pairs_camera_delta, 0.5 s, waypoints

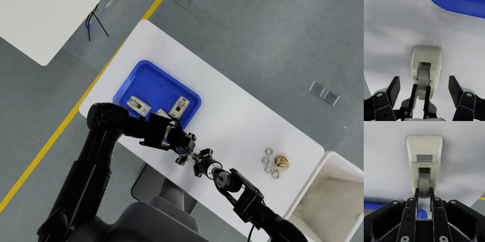R 67 171 925, -37 -16 91, -45 89 -3, 19. L 36 148 918, 24 34 91, 44 -87 21, 71. Camera 1003, 0 -3 -100

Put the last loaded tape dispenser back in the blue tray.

R: position x=+2 y=+1 z=-4 rotation rx=+0.0 ry=-0.2 rz=+0.1 grip=+11 | L: position x=-1 y=+0 z=+0 rotation rx=+0.1 ry=-0.3 rz=-0.1 grip=+1
